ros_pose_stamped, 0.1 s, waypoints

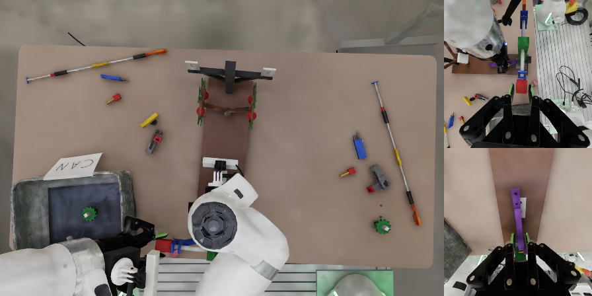R 323 20 71, -8 2 -100, -2 -100 -1, 29. L 267 141 221, -8 -48 -87, -99 12 2, 39. Camera 455 -8 852, 2 2 -100, -1 -100 -2
right_pose: {position: {x: 0.3235, y: 0.0203, z: 0.0707}, orientation: {x: -0.999, y: 0.008, z: 0.040, w: 0.008}}
right_gripper: {position: 0.0290}
left_pose: {position: {x: 0.2665, y: 0.1409, z: 0.2215}, orientation: {x: 0.643, y: -0.724, z: 0.159, w: 0.194}}
left_gripper: {position: 0.0393}

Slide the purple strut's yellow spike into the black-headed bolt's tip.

right_pose: {position: {x: 0.3255, y: 0.0206, z: 0.0642}, orientation: {x: -0.999, y: 0.008, z: 0.037, w: 0.008}}
right_gripper: {position: 0.0293}
left_pose: {position: {x: 0.2657, y: 0.1400, z: 0.2209}, orientation: {x: 0.642, y: -0.724, z: 0.160, w: 0.195}}
left_gripper: {position: 0.0005}
